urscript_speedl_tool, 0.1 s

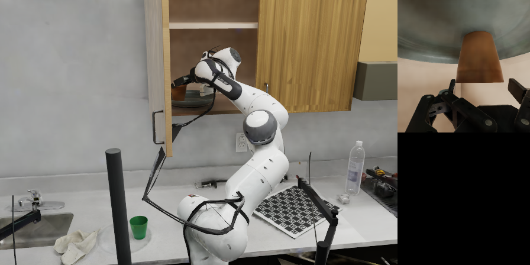R -96 306 1616, -71 46 54, -61 0 -80, 88. Camera 907, 0 32 95, 100 0 0

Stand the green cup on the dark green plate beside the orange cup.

speedl(in_tool([0.053, 0.110, -0.089, 0.00, 0.00, 0.00]), a=5)
rq_move(0)
